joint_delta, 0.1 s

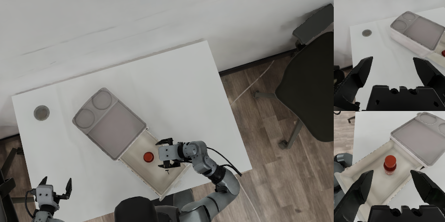R joints -27 -49 2 -36 17 50 74, 221 -80 138, 11 76 -64, 99 -14 -1, 73. L joints -6 49 55 -42 1 85 -82, 223 290 183, 78 -27 -57, -32 -95 1, 82. Camera 174 -109 1328, 17 -3 -99, -25 -97 -1

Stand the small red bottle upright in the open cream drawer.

R495485465497523515525501
